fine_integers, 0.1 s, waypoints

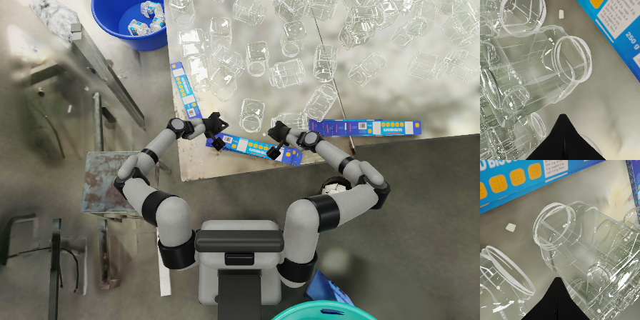R 475 -125 142, 45 51 -73, 25 72 65, 0. L 504 59 139, 32 -69 -65, -26 60 -76, 0. Camera -33 -3 1320, 31 0 -95, 0 -100 0
47489,-12513,14217,5618,25764,9028,0,50416,5928,13950,-5594,26344,-12073,0

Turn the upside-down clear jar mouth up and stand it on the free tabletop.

48080,-11883,14308,4943,25601,9435,0,51142,4862,14345,-4863,26092,-12769,0
